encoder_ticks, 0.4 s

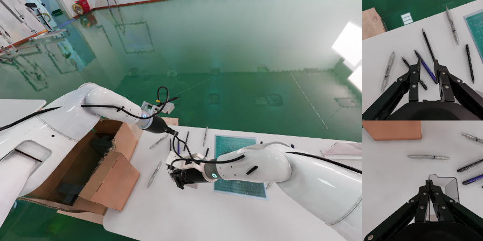R joints 87 -80 -78 67 -94 -51 49, 391 181 106, 5 66 -75, 100 -8 -1, 2. L joints -91 54 55 -65 115 70 -92, 585 229 144, 43 -20 -88, -32 -95 7, 26. Camera 215 21 707, 61 26 -75, 25 -96 -12
3035,1134,1158,2814,981,1470,2605,2,1014,2663,2669,1311,3351,2845,1003,26

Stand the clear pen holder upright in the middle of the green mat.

3078,1158,1137,2887,924,1484,2787,0,1014,2712,2679,1367,3383,2833,958,26
